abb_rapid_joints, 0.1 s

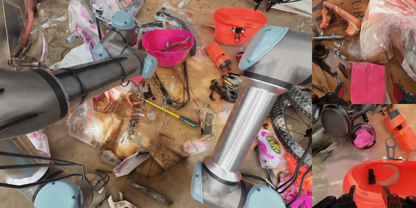R joints 69 -37 29 -82 -90 -12, 816 -475 217, -1 0 -100, 16 99 0, 50. L joints 61 -67 104 -128 -90 2, 569 134 55, 0 0 -100, 52 85 0, 87. Camera 84 -6 764, 39 4 -92, 2 -100 -3
T_ROB_R: MoveAbsJ [68.7,-37.5,29.3,-81.6,-90.2,-12.1], vmax, fine, tool0;
T_ROB_R: g_MoveTo 50.0;
T_ROB_L: MoveAbsJ [60.9,-66.6,104.3,-127.6,-90.0,2.4], vmax, fine, tool0;
T_ROB_L: g_MoveTo 86.5;

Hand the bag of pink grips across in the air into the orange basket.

T_ROB_R: g_MoveTo 50.1;
T_ROB_L: MoveAbsJ [61.1,-64.9,105.6,-130.6,-90.0,2.5], vmax, fine, tool0;
T_ROB_L: g_MoveTo 87.2;
